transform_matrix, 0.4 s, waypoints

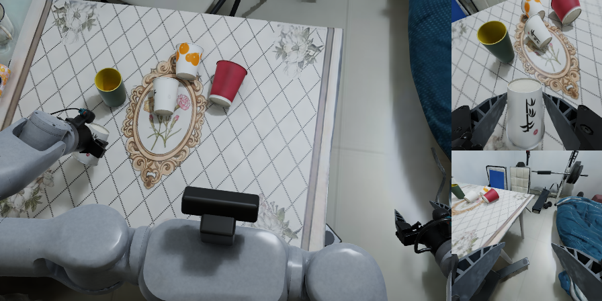R 240 -408 181, 74 28 -61, 36 -93 0, 82. L 341 359 103, 43 -16 -89, -45 -89 -6, 60. Camera -161 -37 1388, 37 5 -93, 13 -99 0
right matrix: 0.571 0.360 0.737 0.240 0.221 -0.933 0.285 -0.408 0.790 0.000 -0.613 0.181; gripper: 0.082
left matrix: 0.782 -0.453 0.428 0.341 -0.427 -0.890 -0.162 0.359 0.454 -0.056 -0.889 0.103; gripper: 0.060

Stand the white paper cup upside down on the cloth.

left matrix: 0.555 -0.406 0.726 0.311 -0.284 -0.913 -0.294 0.279 0.782 -0.043 -0.622 0.103; gripper: 0.055
